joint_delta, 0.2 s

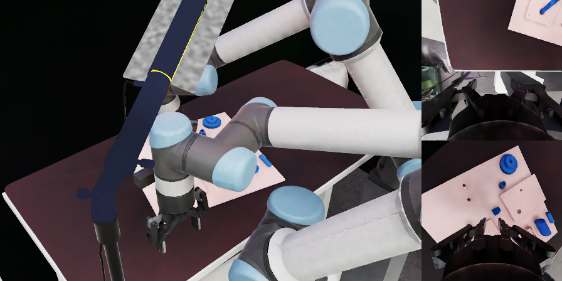R joints -147 -54 86 -112 -103 81, 493 167 63, -2 -28 -96, -72 -66 20, 31. L joints -161 -129 146 -106 -91 19, 149 442 151, -1 -1 -100, 0 -100 1, 85. Camera -401 825 925, 60 -52 -61, -66 -76 -1

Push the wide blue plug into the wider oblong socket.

R525554426625397781499
